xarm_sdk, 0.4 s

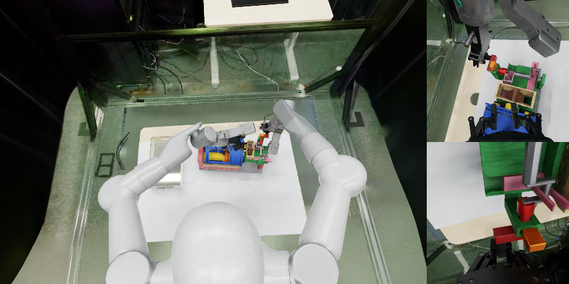R 600 -263 139, 22 10 -97, 14 98 14, 13. L 509 -130 235, 27 -65 -71, -96 -20 -18, 21. Camera 30 4 1229, 43 -1 -90, -6 -100 -2
right.set_servo_cartesian([599.7, -263.3, 139.2, 172.0, 11.6, 170.1])
right.set_gripper_position(152)
left.set_servo_cartesian([509.0, -130.2, 234.8, -165.5, -43.1, -88.6])
left.set_gripper_position(256)

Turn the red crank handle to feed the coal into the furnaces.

right.set_servo_cartesian([600.0, -262.4, 135.1, 171.9, 11.7, 170.0])
right.set_gripper_position(127)
left.set_servo_cartesian([509.0, -130.2, 234.6, -165.4, -43.1, -88.5])
left.set_gripper_position(251)
